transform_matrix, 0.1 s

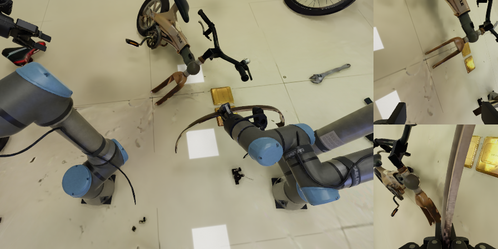R 259 -107 305, 75 26 -62, -54 -30 -78, 8. L 479 577 438, 10 -70 -71, -19 -71 68, 88. Camera -142 8 1001, 44 2 -90, 2 -100 -2
right matrix: 0.384 -0.545 0.746 0.259 -0.920 -0.298 0.256 -0.107 0.083 -0.784 -0.615 0.305; gripper: 0.008
left matrix: 0.976 -0.194 0.099 0.479 -0.070 -0.709 -0.702 0.577 0.206 0.678 -0.706 0.438; gripper: 0.088

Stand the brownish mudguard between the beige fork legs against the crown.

right matrix: 0.362 -0.498 0.788 0.256 -0.928 -0.275 0.253 -0.091 0.090 -0.822 -0.562 0.306; gripper: 0.000
left matrix: 0.976 -0.194 0.098 0.479 -0.070 -0.708 -0.702 0.577 0.206 0.679 -0.705 0.438
